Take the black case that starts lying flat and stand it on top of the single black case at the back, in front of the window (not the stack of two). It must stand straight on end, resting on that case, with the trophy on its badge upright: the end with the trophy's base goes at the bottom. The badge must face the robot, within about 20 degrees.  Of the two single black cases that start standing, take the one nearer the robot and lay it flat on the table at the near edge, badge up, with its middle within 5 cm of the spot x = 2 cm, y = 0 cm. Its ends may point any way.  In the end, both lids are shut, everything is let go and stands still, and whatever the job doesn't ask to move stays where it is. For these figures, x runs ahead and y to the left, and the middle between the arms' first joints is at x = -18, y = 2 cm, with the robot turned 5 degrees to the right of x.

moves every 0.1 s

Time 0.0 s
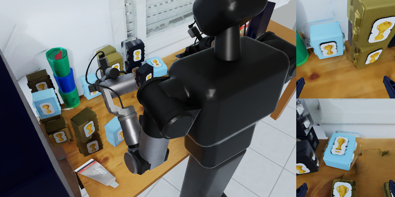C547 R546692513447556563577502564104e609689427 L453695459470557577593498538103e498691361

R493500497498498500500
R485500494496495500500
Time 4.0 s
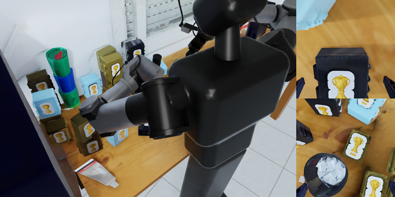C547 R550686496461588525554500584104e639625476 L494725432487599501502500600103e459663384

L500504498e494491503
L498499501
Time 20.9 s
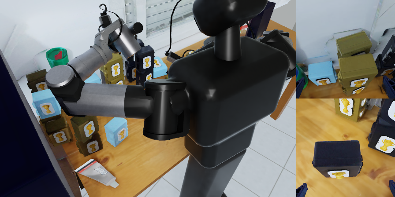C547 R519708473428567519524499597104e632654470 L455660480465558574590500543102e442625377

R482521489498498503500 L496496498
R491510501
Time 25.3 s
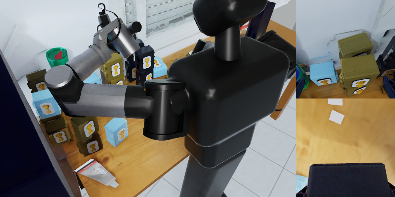C547 R540723444464590475582518446090e628677450 L455660479466558574591500542102e442624376

R511519486475521499490
R503529481476514502490
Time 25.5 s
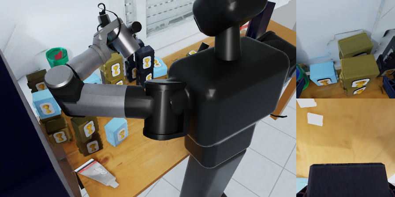C547 R541728441460585465574508434090e631678445 L455660479466558574591500542102e442624376

R496536478479507505490
R496530482486504504490
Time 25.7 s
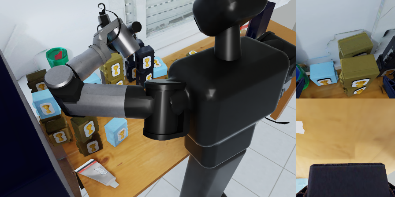C547 R541735437455578456572502430090e631680440 L455660479466558574591500542102e442624376

R498522489493502502490
R498510495497500501490
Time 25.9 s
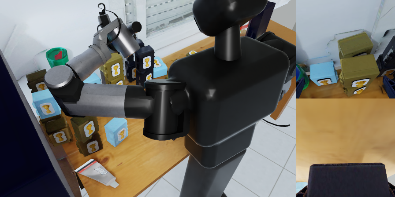C547 R540739436454576454571500430090e630681439 L455660479466558574591500542102e442624376

R499503497
R499499498
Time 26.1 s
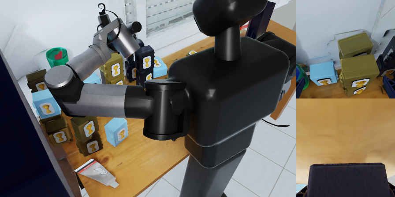C547 R541739436454576454571500429090e630681439 L455660479466558574591500542102e442624376

R498498498
R498498498
R498498498
R499498498
R499498498
R499498498
R499499498
R499499499
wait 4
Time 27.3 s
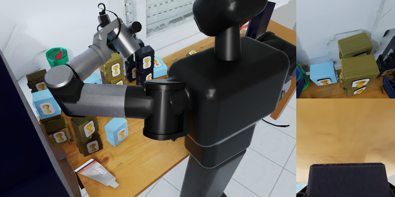C547 R540739435454575453571500430090e630682438 L455660479466558574591500542102e442624376

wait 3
R500502499
R500504500
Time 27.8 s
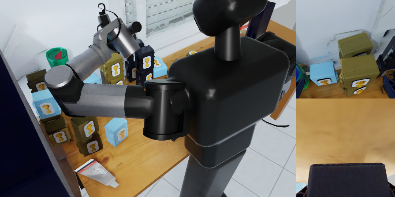C547 R540739435454575453571500430090e630682438 L455660479466558574591500542102e442624376

R500507500
R500509500
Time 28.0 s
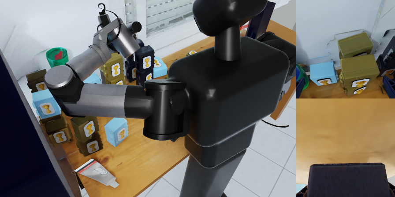C547 R540740435454575453571500430090e630682438 L455660479466558574591500542102e442624376

R500509500
R501507501
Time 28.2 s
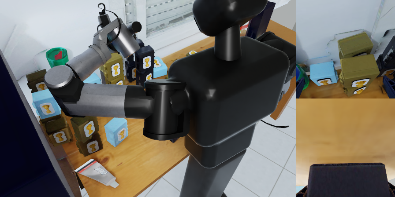C547 R540742435454575453571500430090e629682438 L455660479466558574591500542102e442624376

R501504501
R500502500
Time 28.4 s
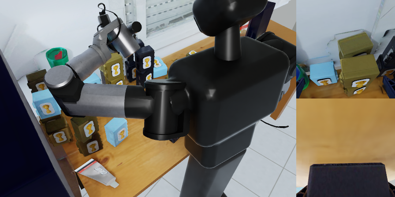C547 R540742435454575453571500430090e629682438 L455660479466558574591500542102e442624376

hold
hold
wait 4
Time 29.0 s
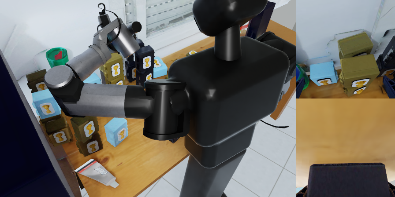C547 R540743435454575453571500430090e629682438 L455660479466558574591500542102e442624376

R500500500500500500514
R500500500500500500514
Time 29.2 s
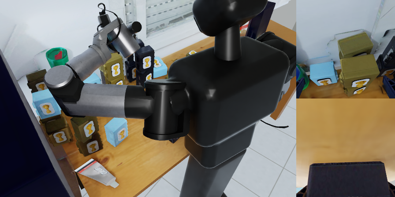C547 R540743435454575453571500430096e629682438 L455660479466558574591500542102e442624376

R500500500500500500513
hold
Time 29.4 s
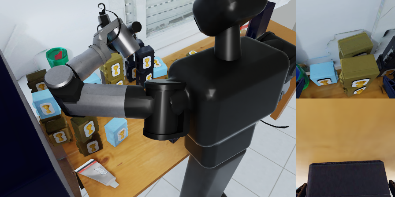C547 R540743435454575453571500430103e629682438 L455660479466558574591500542102e442624376

hold
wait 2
R502496501
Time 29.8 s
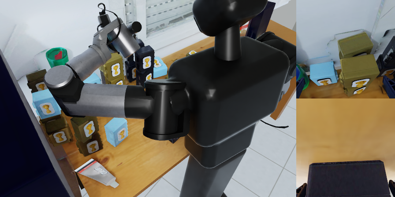C547 R540742435454575453571500430103e629682438 L455660479466558574591500542102e442624376

R503491503
R506479506
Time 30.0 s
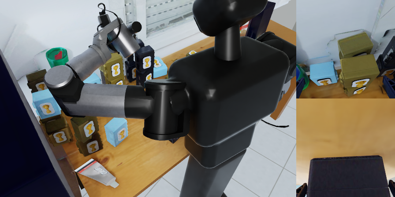C547 R541740436454575453571499430103e630681439 L455660479466558574591500542102e442624376

R508469508
R508466509
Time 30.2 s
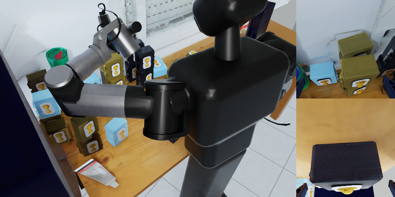C547 R542733437454575453571499429103e632680440 L455660479466558574591500542102e442624376

R508466509
R506475508
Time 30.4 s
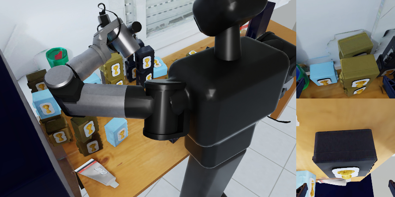C547 R544727438454575453571499430103e634678442 L455660479466558574591500542102e442624376

R503484506
R502492503
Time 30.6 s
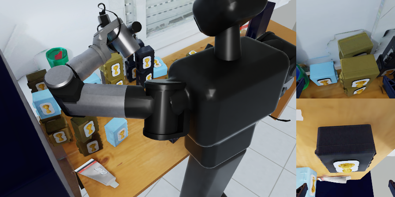C547 R544724439454575453571499430103e634678443 L455660479466558574591500542102e442624376

R501497502
hold
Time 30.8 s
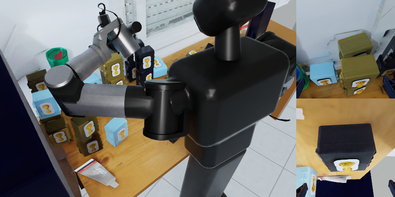C547 R544724439454575453571500430103e634678443 L455660479466558574591500542102e442624376

hold
hold
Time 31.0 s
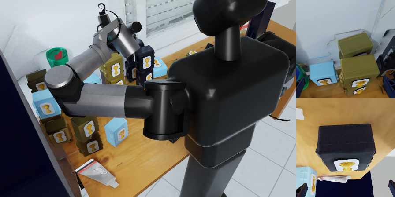C547 R544724439454575453571500430103e634678443 L455660479466558574591500542102e442624376

hold
hold
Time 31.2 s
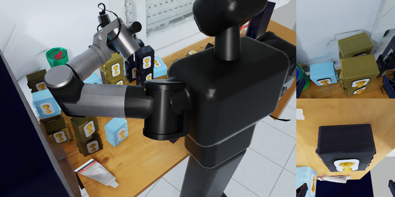C547 R544724439454575453571500430103e634678443 L455660479466558574591500542102e442624376

hold
hold
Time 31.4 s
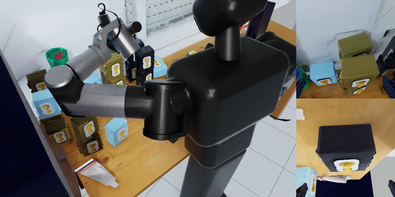C547 R544724439454575453571500430103e634678443 L455660479466558574591500542102e442624376

hold
hold
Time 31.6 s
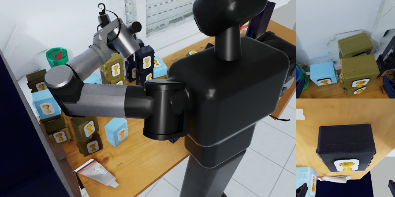C547 R544724440454575453571500430103e634678443 L455660479466558574591500542102e442624376

hold
hold
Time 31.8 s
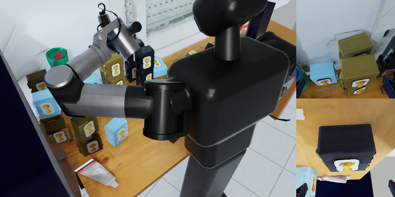C547 R544724440454575453571500430103e634678443 L455660479466558574591500542102e442624376

done
